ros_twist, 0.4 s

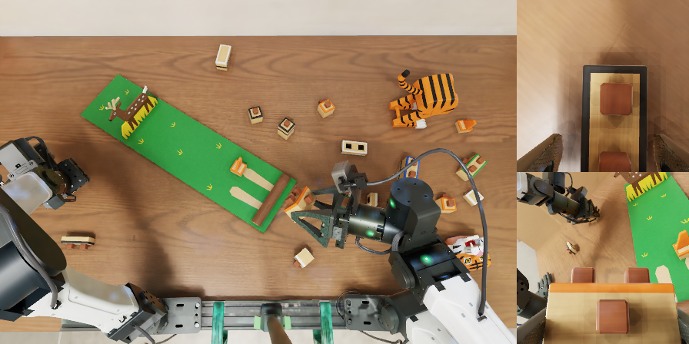R 198 -53 199, 31 91 -29, 69 -42 -59, 64. L 308 502 19, 35 30 -89, 65 -76 0, 58. Camera 65 33 784, 33 -1 -95, -1 -100 0

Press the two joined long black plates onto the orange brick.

right_twist: {linear: {x: 0.000, y: 0.000, z: 0.000}, angular: {x: 0.00, y: 0.00, z: 0.00}}
right_gripper: {position: 0.023}
left_twist: {linear: {x: 0.001, y: 0.000, z: -0.001}, angular: {x: 0.01, y: 0.00, z: -0.01}}
left_gripper: {position: 0.059}
